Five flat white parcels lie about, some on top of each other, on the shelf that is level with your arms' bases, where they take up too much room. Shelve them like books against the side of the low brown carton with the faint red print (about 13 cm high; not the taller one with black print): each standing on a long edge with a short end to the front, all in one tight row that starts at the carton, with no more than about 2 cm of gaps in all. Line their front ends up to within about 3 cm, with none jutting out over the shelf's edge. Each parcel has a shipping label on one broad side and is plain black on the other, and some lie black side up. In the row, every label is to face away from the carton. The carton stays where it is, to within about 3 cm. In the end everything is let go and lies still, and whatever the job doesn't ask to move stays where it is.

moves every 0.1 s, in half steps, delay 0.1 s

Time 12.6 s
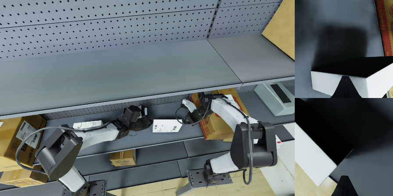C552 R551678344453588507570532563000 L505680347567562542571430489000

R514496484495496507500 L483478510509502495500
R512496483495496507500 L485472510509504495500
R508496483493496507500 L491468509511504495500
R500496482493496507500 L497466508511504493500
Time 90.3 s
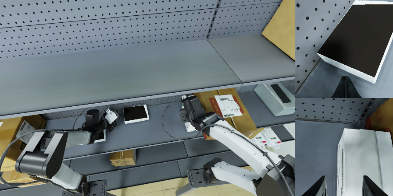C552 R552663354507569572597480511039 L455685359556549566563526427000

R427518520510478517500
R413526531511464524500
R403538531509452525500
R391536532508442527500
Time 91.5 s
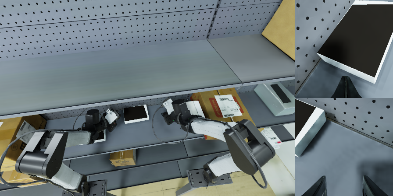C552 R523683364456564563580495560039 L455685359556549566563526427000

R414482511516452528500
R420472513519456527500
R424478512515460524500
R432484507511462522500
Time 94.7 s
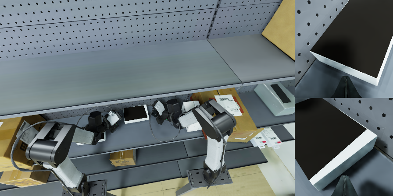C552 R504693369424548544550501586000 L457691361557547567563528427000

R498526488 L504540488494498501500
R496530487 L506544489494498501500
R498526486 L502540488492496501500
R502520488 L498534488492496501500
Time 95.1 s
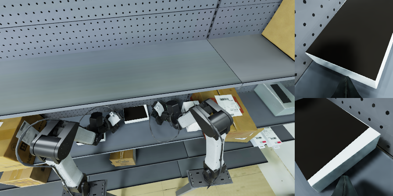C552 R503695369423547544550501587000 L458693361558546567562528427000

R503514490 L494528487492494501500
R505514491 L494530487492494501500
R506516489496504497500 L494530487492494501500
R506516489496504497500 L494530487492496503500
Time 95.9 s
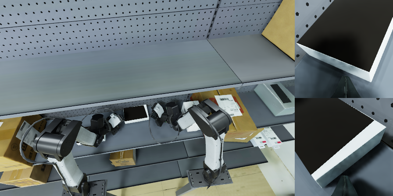C552 R503697368424548544551501586000 L458697360557548567563527427000

L500502500
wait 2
R494500497 L506502501
R488500496 L512502502
R476500495 L524500503
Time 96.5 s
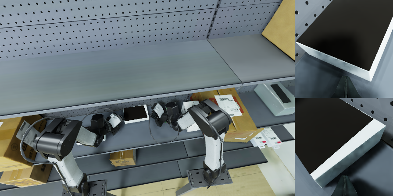C552 R503697368425548544551501586000 L458697360557549567563526427000

R468500496 L531498508
R460496499501492504500 L539492513504508497500
R448492497503482510500 L546488516507516491500
R448488495505480511500 L547484512510518489500
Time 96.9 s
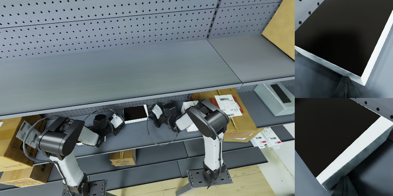C552 R501699367426550545553501585000 L460699360555550567564526428000

R452486485503478510500 L548482504508520489500
R453472472501476510500 L549470494508522489500
R452460467502476512500 L550460491507522491500
R454434466502476512500 L550432489508522489500
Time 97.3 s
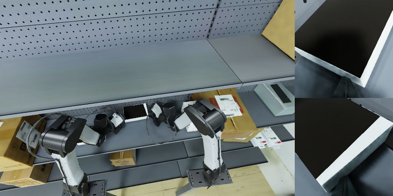C552 R500699370426548547553500584000 L460699362554549568565527429000

R456406464504476513500 L548404486510522489500
R460368464502476512500 L544368486510522489500
R464340465502476512500 L540344489512522487500
R466342465495476509500 L542348487500520486500
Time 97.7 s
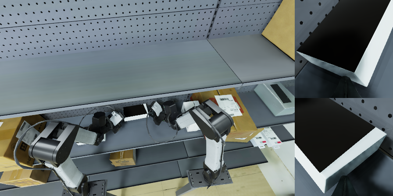C552 R501691369426549546553500585000 L460690361555549568565527429000

R469354463485474506500 L543366482486520484500
R484396437473474502500 L556408455472520480500
R501434405462472501500 L570442427463520477500
R503462402464472501500 L573470421466522479500
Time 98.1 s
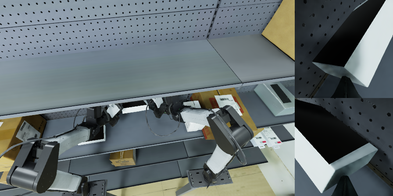C552 R502674368427553544553503585000 L461673361555550567567521429000

R511470401462474501500 L579472420465520477500
R518470399459474503500 L583464426465516475500
R510462413467476508500 L574452443475514474500
R517458418465478507500 L575444454475512472500
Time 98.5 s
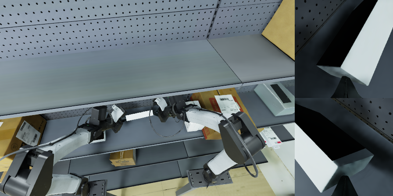C552 R509676357431566531553517583000 L468677349559562552566500425000

R523460420461478505500 L576444462471508472500
R536466428455478502500 L583446467466506469500
R541470433452480500500 L586454473462506469500
R536478440455480502500 L573470484461504473500
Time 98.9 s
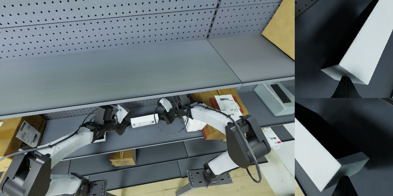C552 R516676350435574516554530579000 L476675343562567541567482428000

R530490445458482500500 L558484490465502477500
R517498452467484502500 L538488491476502483500
R509496463477488503500 L521488495487500488500
R507496475487492504500 L508494497495500493500
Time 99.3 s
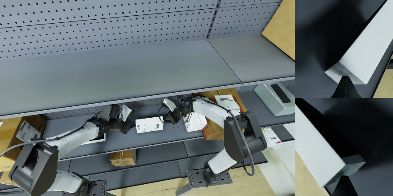C552 R523678346439579501553541574000 L481678341565570530567466435000

R508500485492496503500 L504502499497500496500
R508504487494496501500 L500508498496500497500
R512500487493496505500 L496502497499504496500
R516494486495496507500 L495494495501506494500
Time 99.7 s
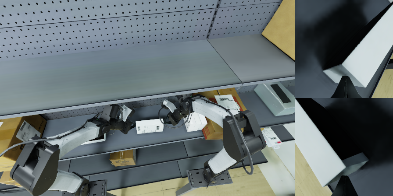C552 R523679345439579498552542574000 L481679341565570529568463437000

R520494487495496507500 L493490493503508494500
R518492484495494507500 L486490496503506494500
R516490484495494507500 L482490496505506495500
R519490482493494507500 L483488494505506495500
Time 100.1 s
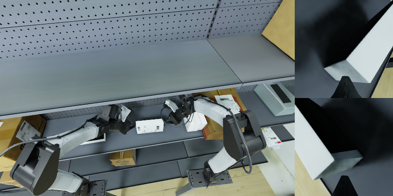C552 R526679346438579499552542575000 L479680341566570528568462437000

R519490480493494505500 L485484494504506497500
R513490480491496505500 L493478495507508495500
R505490478491496505500 L497476496507508495500
R503490480493496505500 L499478494507506495500
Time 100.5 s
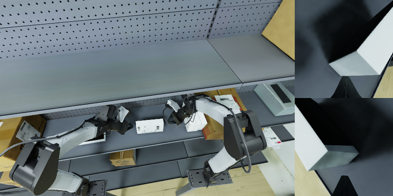C552 R528680346438579499552541575000 L477681341566570528568462437000

R501488480493496507500 L499480494504506497500
R500488482493496507500 L499480494504506497500
R500488482493496507500 L499480494504506497500
R502490484493498505500 L501482496504504497500
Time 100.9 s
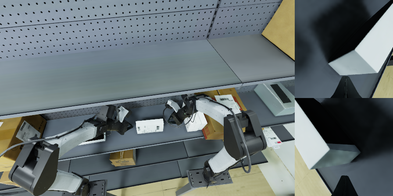C552 R528679345438578498551543575000 L477680340566570528567462436000

R502492488 L500488498
R499492494 L500496498
R498494498
R500494502
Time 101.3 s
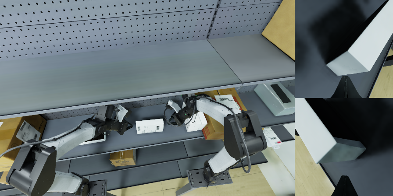C552 R528679343436577494549546574000 L477678340568568528565462434000

R500494502
R500496502
R499496504
hold
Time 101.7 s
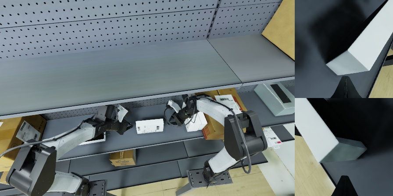C552 R528678343436577495549546574000 L477678340568568528565462434000

hold
hold
R499500504508492499540
R500500502516482500540
R500500502522474501540
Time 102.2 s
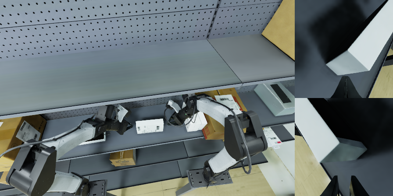C552 R528678343436577495548545575026 L477678340568568528565462434000

R499500504526470501530
R500500502526470501522
R500500502528468502507
R500500502528468502500
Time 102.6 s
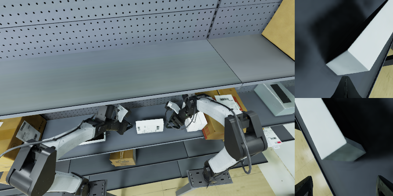C552 R528678343436577495537537585068 L477678340568568528565462434000

R500500502528468502500
R500500502528468502500
R500500502528468502500
R500500502528468502500
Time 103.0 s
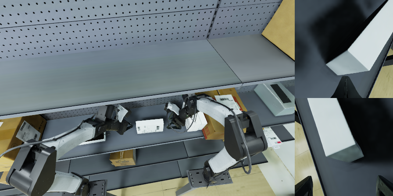C552 R528678343436577495523526594068 L477678340568568528565462434000

R500500502528468502500
R500500502528468502500
R500500502528468502500
R500500502528468502500
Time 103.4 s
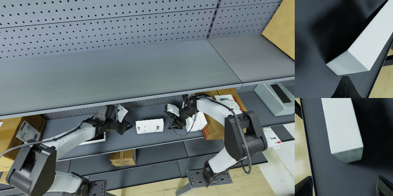C552 R529678343436577495508513599068 L477678340568568528565462434000

R500500502528468502500
R491498509520476501500
R480496513510484499500
R451496516504492499500
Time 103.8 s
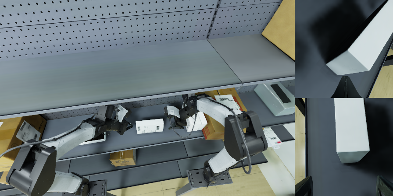C552 R528678343436577495495502600068 L477678340568568528565462434000

R432504511
R443514504
R451520506495502495500
R456518512497506496500
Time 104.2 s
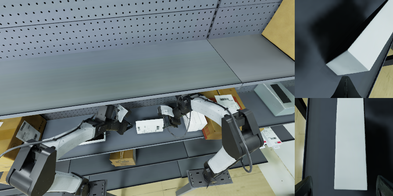C552 R519677343435576493489500599068 L477678340568568528565462434000

R454518512499506496500
R457518508499506496500
R464516511499506496500
R472516512499506494500
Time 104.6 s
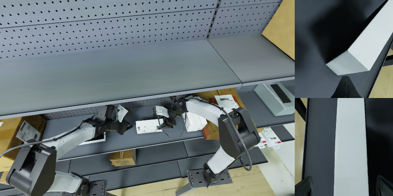C552 R513677343435576492489501599068 L477678340568568528565462434000

R476516513499506494500
R476516511499506494500
R478516511499506496500
R478516511501504496500
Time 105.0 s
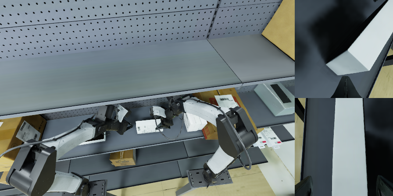C552 R510678343435576492490501599068 L477678340568568528565462434000

R480516511501504496500
R484516512501504494500
R490514513501504494500
R492514513501504494500
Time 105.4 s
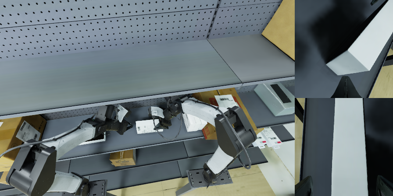C552 R508678342435576493490501600068 L477678340568568528565462434000

R494514511499504496500
R494514511
R495514509
R495512507
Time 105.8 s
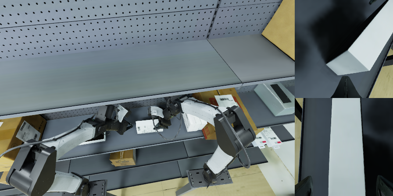C552 R507679343436576493491502600068 L477678340568568528565462434000

R497506504
R497502504
hold
hold
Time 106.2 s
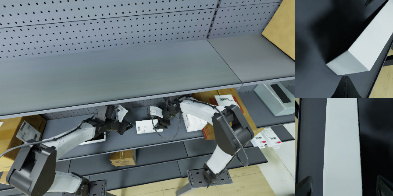C552 R507680344437577494492502600068 L477678340568568528565462434000

hold
hold
R500500498500500500460 L492492499
R500500498500500500460 L484484500
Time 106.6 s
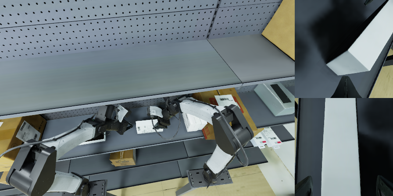C552 R507680344437577494492502600058 L477678340568568528565462434000

R500500498500500500460 L457486492504498501500
R500500498500500500468 L435490485510496501500
R501500496500500500472 L429498476512498500500
R501500496500500500472 L427510470512500502500
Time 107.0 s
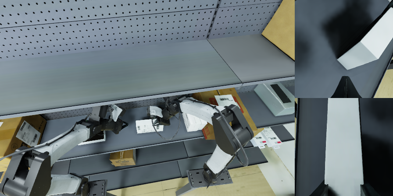C552 R507680344437577494492501600028 L468676341565567535569465437000

R501500496500500500472 L429514470512502500500
L427514472514502500500
L455508478512506500500
R503494496 L457504478512506500500
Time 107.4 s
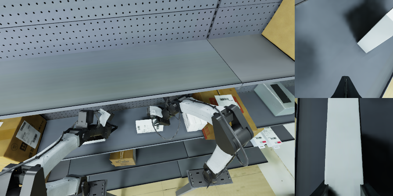C552 R507680344437577494492501600028 L454678338561565544574471440000

R503486496 L451506477514506500500
R503480496 L431510473516502498500
R502478498 L453510474512506498500
R504468501500502500490 L459508472512510498500
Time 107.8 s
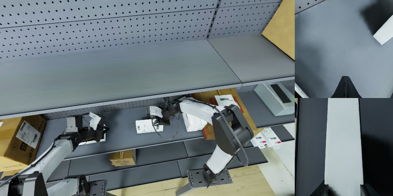C552 R507680344437577494492501600028 L442679337558563552578477442000

R508460501502506500490 L455506474514510498500
R510452503502508500490 L437510471514504498500
R505454505504508503490 L461506473512508498500
R511460512506516503490 L466506471513510496500
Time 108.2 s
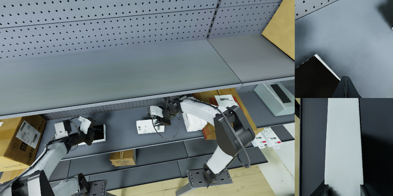C552 R508678343439579494495504600028 L430681335554560559581482444000

R516468514508522503490 L459508472515510496500
R524474515508528503490 L441512470515506494500
R520480513508524503490 L467512473511508493500
R520484519508526503490 L471504478515510494500
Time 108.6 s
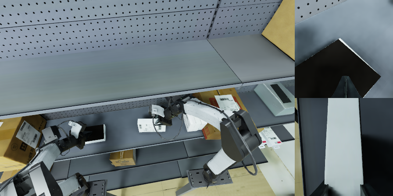C552 R510676343439579500503503600028 L418683332550557565584487447000

R523484523508530501490 L460498481519510494500
R527484524510534501490 L440500480521504493500
R523480525510528503490 L459492488519506494500
R523480527512528504490 L465488489523508495500
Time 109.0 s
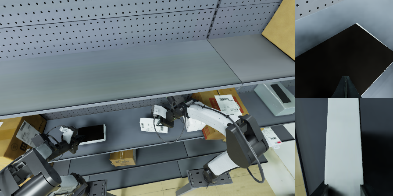C552 R513676342441581507515502599028 L407686329547554570585491449000

R524482529512532504490 L457488488523506495500
R529484528512534502490 L437494486523502491500
R523482527512528504490 L459492488519504492500
R526480532512534504490 L471488490521504493500
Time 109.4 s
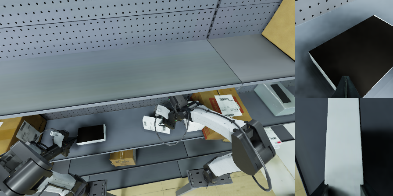C552 R517676343444581516528501596028 L396687327545549575587497450000

R534480535514542502490 L473486490521504491500
R544482534514552500490 L481488493516502488500
R548480537516556500490 L494486497512502487500
R547480539516558500490 L516482500510504487500
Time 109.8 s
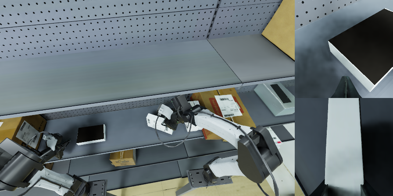C552 R522677344450582527545498589029 L388688325543546578587503450000

R549480541516558500490 L520482503508504485500
R549480541516558500490 L518484502506502485500
R549478541518558500490 L516484504504502482500
R549478539518560500490 L514488504504500484500
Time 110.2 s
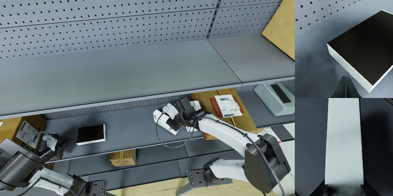C552 R529677346462583541567495574029 L389687325545544578586504449000

R550478537518560500490 L510492501502500488500
R550478537518560500490 L508496499501500492500
R552480535518560498490 L504500499
R554480535518560498490
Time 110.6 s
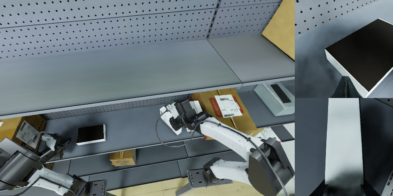C552 R535678348476582551584491554029 L390685326547540579586500449000

R556480534519560496490
R560480532519562496490
R561480528517562496490
R561486524515550496490
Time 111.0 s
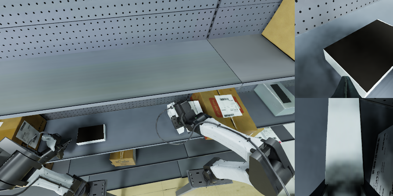C552 R542677351492580559595488530029 L391685325548539579586499449000

R559490524513538496490
R552492521511526495490
R548494519510518497490
R540492519510512497490
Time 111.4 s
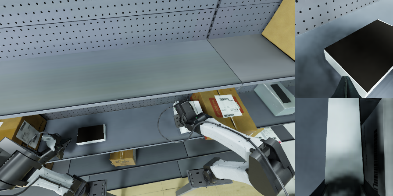C552 R548678352502580560598486516028 L391685326548539579586499449000

R532488518512510498490
R524492515510506497490
R520498515508504497490
R518500515508504497490
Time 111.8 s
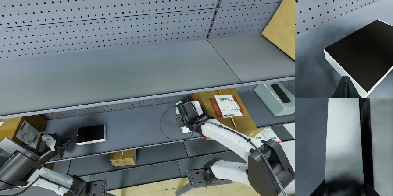C552 R550679353503579561598486512028 L391685326548539579586499449000

R517502512506504497490
R515506510506502497490
R515504508505502495490
R515502508505502495490
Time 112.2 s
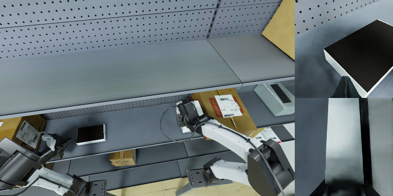C552 R551679354503578563599487511029 L391685326548539579586499449000

R515502506503502494490
R515502506503502494490
R515500506503502494490
R515500506503504494490
R516500504503504494490
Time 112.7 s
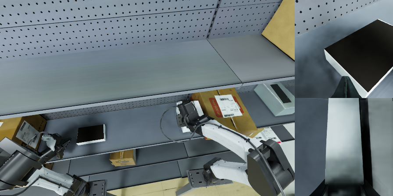C552 R551679354503577563598487511028 L390685326547539579586499449000

R514500504501502494490
R512500504
R512500502
R510500501
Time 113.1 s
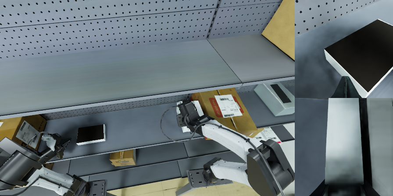C552 R551680354503577564598487511028 L390685326547539579586499449000

R510500501
R508500501
R508500501
R508500501
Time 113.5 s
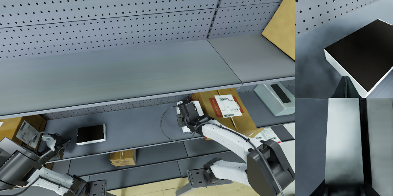C552 R552680354503577564598486512028 L390686326547540579586499449000

R508500501
R508500501
R506500501
R506500501
R506500499500504498514
R506500499500504498513
R506500499500504498511
R490502497499498506500
R486502496499496508500
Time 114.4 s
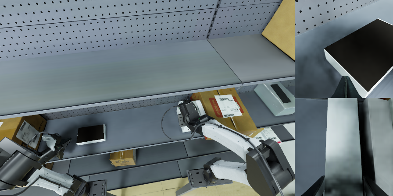C552 R554679355509576564598482509039 L390686326547540579586499449000

R486502496499496508500
R484494496499496508500
R484486496499496508500
R480462495501496506500
R476440495503496506500
R470408498511498508500
R466386501517498506500
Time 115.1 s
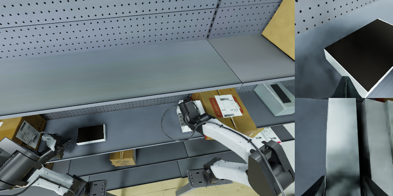C552 R554676354509577564598481509039 L390686326547540579586499449000

R438408498519496509500
R418438493519496509500
R422470492515498508500
R420488493511494510500
